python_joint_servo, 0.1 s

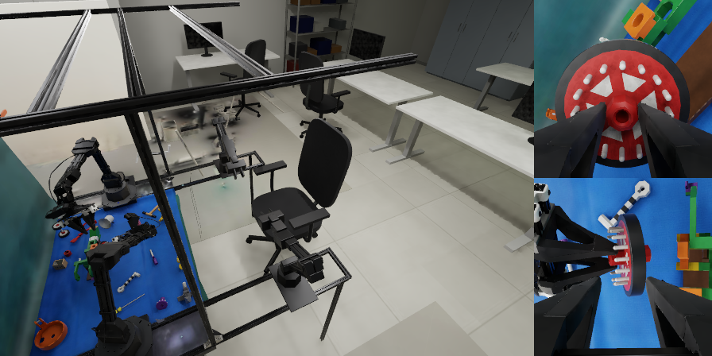R joints -14 7 -3 24 58 -13, 55 25 271, -23 55 -81, 95 -8 -32, 30. L joints -27 23 15 66 84 -78, 3 60 161, 93 -19 -31, -37 -55 -75, 21. Camera -346 1033 1182, -32 -70 -63, -91 42 0
right.servo_j([-0.252, 0.117, -0.060, 0.424, 1.007, -0.231])
right.gripper.move(0.030)
left.servo_j([-0.476, 0.394, 0.259, 1.155, 1.473, -1.357])
left.gripper.move(0.021)

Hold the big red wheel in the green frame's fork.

right.servo_j([-0.251, 0.108, -0.055, 0.424, 1.003, -0.230])
right.gripper.move(0.029)
left.servo_j([-0.492, 0.372, 0.295, 1.237, 1.521, -1.434])
left.gripper.move(0.000)
